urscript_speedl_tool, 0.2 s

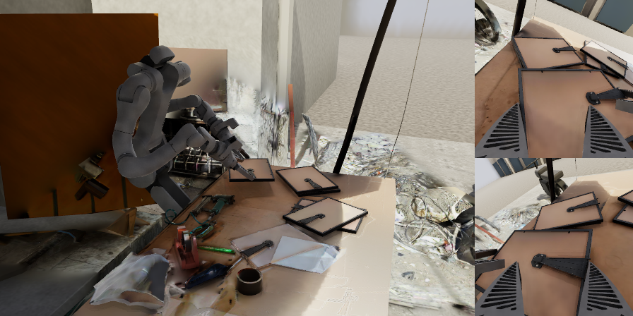R 45 736 1860, 61 62 49, 36 34 -87, 120. L 37 745 2045, 65 66 -37, -25 -28 -93, 119. Camera 854, 0 34 94, 100 0 0

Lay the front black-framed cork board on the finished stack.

speedl(in_tool([0.083, 0.108, -0.008, -0.11, 0.06, 0.05]), a=5) # right
rq_move(1) # right
speedl(in_tool([0.100, 0.068, 0.094, -0.09, -0.01, 0.04]), a=5) # left
rq_move(6) # left
